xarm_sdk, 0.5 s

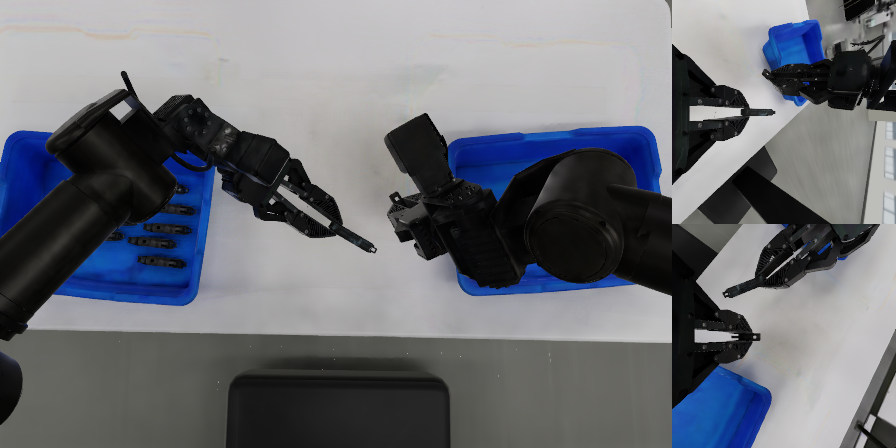R 430 -89 114, 27 18 -94, 54 -84 -1, 13. L 407 19 114, -39 -69 -61, -87 49 0, 13. Camera 300 8 851, 14 0 -99, 2 -100 0
right.set_servo_cartesian([429.7, -88.9, 114.3, -179.6, -19.2, 32.5])
right.set_gripper_position(109)
left.set_servo_cartesian([407.2, 18.8, 114.3, -179.8, -52.4, -119.8])
left.set_gripper_position(109)

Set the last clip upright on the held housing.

right.set_servo_cartesian([391.3, -105.4, 158.1, -179.9, -19.0, 53.0])
right.set_gripper_position(0)
left.set_servo_cartesian([408.0, -34.6, 115.6, -179.7, -52.4, -119.8])
left.set_gripper_position(0)
